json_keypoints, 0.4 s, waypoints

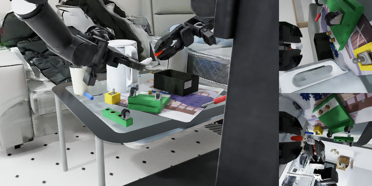R 331 -56 188, 13 86 -49, -18 51 84, 18. L 326 38 153, 5 -93 -36, 98 -2 18, 15. Camera -527 573 387, 80 -50 -33, -53 -85 0
{"right": {"points": [315.5, -159.6, 246.5, 334.7, -65.9, 171.6, 328.1, -46.7, 203.5]}, "left": {"points": [320.7, 150.0, 195.6, 343.5, 37.7, 155.7, 309.2, 38.4, 149.3]}}

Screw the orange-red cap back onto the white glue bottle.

{"right": {"points": [308.6, -152.6, 241.2, 326.6, -53.3, 175.6, 322.6, -43.4, 192.5]}, "left": {"points": [331.2, 144.9, 183.1, 345.5, 30.4, 148.7, 326.1, 31.1, 144.1]}}
